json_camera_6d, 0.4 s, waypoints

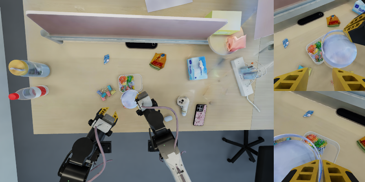R 14 22 576, -42 -74 52, 87 -49 1, 3. L -116 92 509, 40 -73 55, 84 53 10, 31. Camera 762, 6 10 -99
{"right": {"position": [0.014, 0.022, 0.576], "rotation": [-0.251, -0.459, -0.852, 0.871, -0.491, 0.008], "gripper": 0.003}, "left": {"position": [-0.116, 0.092, 0.509], "rotation": [0.365, -0.426, -0.828, 0.840, 0.534, 0.095], "gripper": 0.031}}

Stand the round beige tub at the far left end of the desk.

{"right": {"position": [0.015, 0.023, 0.571], "rotation": [-0.244, -0.451, -0.859, 0.871, -0.490, 0.009], "gripper": 0.000}, "left": {"position": [-0.091, 0.056, 0.546], "rotation": [0.338, -0.431, -0.837, 0.885, 0.448, 0.127], "gripper": 0.030}}
